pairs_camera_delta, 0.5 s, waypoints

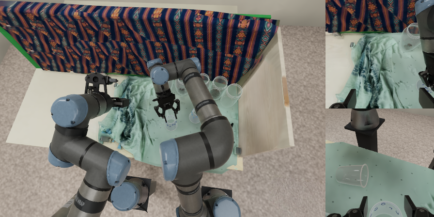R 45 56 985, 27 89 36, -95 31 -5, 55. L -196 -35 736, 10 -13 99, 99 8 -9, 88. Camera 1097, -6 -35 -93

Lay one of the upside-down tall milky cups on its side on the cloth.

R: position x=+2 y=+14 z=+38 rotation rx=+0.1 ry=+0.0 rz=+0.0 grip=-1
